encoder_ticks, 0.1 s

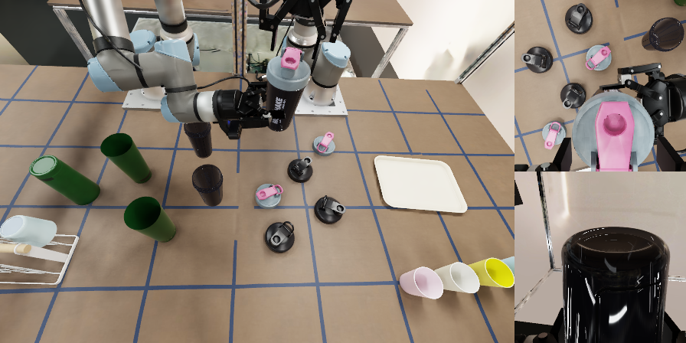R joints 105 -83 120 -73 28 32, 420 114 350, 16 95 26, -99 17 0, 73. L joints -107 -92 -68 -110 90 -2, 425 106 477, 1 0 -100, -26 -97 0, 72. Camera 819 15 709, -50 7 -86, 2 100 6
3238,1105,3419,1221,2366,2409,73,825,1000,1279,792,3078,2022,72

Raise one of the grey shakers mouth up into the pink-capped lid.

3238,1105,3419,1221,2366,2409,33,916,1020,1319,738,2984,2112,88
